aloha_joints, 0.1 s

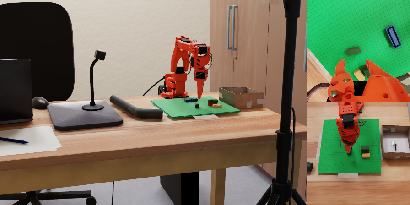R joints -6 12 -5 84 -30, 218 19 49, -1 0 -100, -89 45 0, 38. Camera 1508 -502 352, -94 25 -24, 26 97 0
[-0.100, 0.202, -0.087, 1.462, -0.522, 0.33]

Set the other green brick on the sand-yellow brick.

[-0.037, 0.187, -0.007, 1.398, -0.285, 0.33]
